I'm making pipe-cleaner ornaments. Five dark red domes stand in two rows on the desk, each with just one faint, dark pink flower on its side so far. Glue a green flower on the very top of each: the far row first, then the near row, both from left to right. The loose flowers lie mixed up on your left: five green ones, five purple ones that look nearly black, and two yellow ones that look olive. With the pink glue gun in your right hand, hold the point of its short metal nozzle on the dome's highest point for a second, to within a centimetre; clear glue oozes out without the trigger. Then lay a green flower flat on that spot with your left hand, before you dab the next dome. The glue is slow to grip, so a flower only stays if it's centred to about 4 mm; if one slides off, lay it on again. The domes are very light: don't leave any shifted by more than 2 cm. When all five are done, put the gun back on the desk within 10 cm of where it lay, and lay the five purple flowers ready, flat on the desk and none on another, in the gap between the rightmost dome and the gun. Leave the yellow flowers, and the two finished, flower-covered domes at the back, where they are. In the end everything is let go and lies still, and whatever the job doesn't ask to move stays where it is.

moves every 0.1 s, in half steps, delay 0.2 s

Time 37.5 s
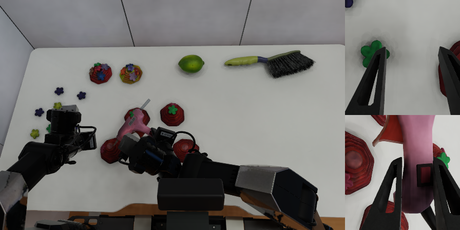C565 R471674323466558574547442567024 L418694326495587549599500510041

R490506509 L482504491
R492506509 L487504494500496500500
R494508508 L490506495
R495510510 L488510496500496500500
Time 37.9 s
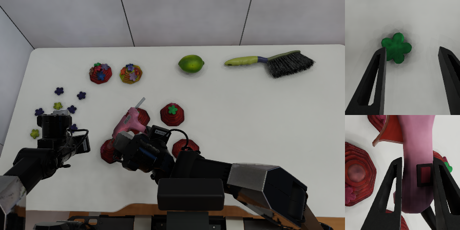C565 R468674324466558574547442567024 L413696325493587549599500514041

R495510510 L488512496
R493508511 L490512495500496500500
R494508508 L490510495
R498508507 L494506496
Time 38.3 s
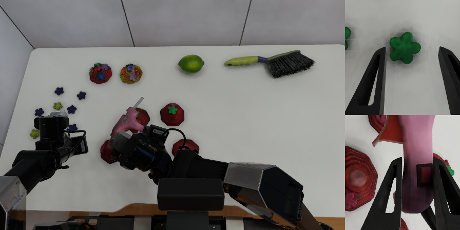C565 R467675325466558574547442567024 L411697324492587549599500516042

R500506506 L497504497
R502504506
R502502506
R501502504
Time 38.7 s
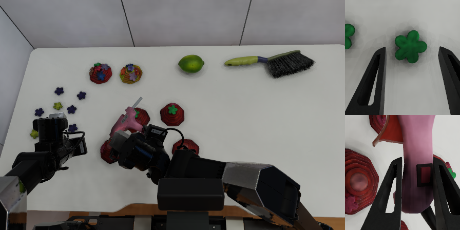C565 R466676325466558574547442567024 L411698324491587549599500517042

R501504504
R501504504
R501502502
hold
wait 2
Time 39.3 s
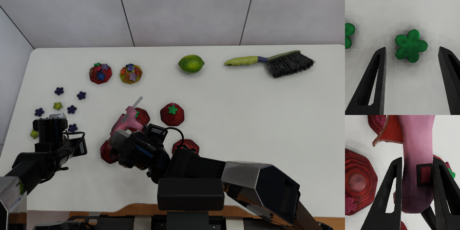C565 R467676325466558574546442567024 L411698324492587549599500517042

R499512498 L500518500500498500500
R499524498 L501536502
R499528496 L501546497498498501500
R501528496 L501544496
R501520497 L501536496
R499514498 L501528497
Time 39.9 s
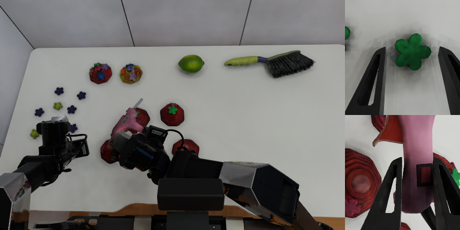C565 R466680325466558574546442567024 L410705324491586551598500518042

R499508498 L499516498498498501468
R499504498 L500508500498498501468
L503506497497500499479
L503506497497500499482
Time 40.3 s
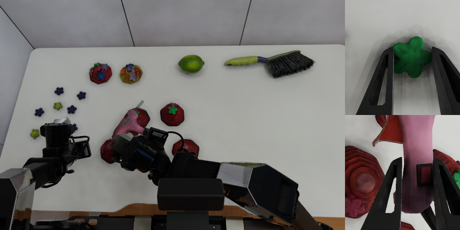C565 R466682325466558574547442567024 L410707325490585551598500519029

L503506495497500499482
L503506495496500499482
L503490497
L503474497
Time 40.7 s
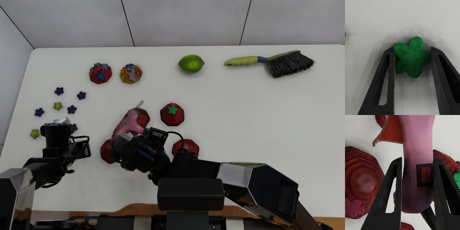C565 R466682325466558574547442567024 L410707325490585551598500519029

L500474500
L498478507506500500490
L498486507506500500490
L499490504
